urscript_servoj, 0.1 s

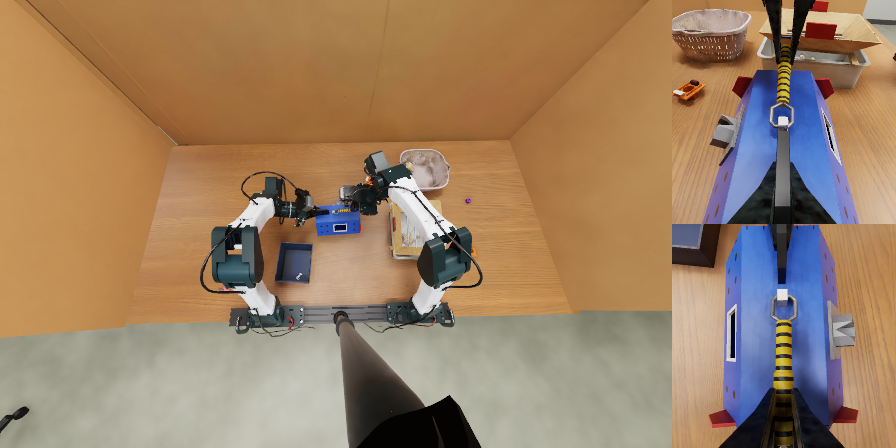R joints 20 111 94 -63 -28 -69, 353 -36 149, -1 50 -87, 100 2 0, 11. L joints -2 109 67 -38 70 78, 349 81 131, 3 -94 -33, -100 -4 2, 6. Camera 19 35 896, 35 -1 -94, -2 -100 0
servoj([0.3573, 1.9298, 1.6409, -1.1019, -0.4973, -1.2010]) # right
rq_move(224) # right
servoj([-0.0367, 1.9066, 1.1767, -0.6647, 1.2164, 1.3675]) # left
rq_move(239) # left

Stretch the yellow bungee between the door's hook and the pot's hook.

servoj([0.3323, 1.9258, 1.5525, -1.0301, -0.5771, -1.2254]) # right
rq_move(255) # right
servoj([-0.0489, 1.8959, 1.1710, -0.6582, 1.1963, 1.3497]) # left
rq_move(255) # left
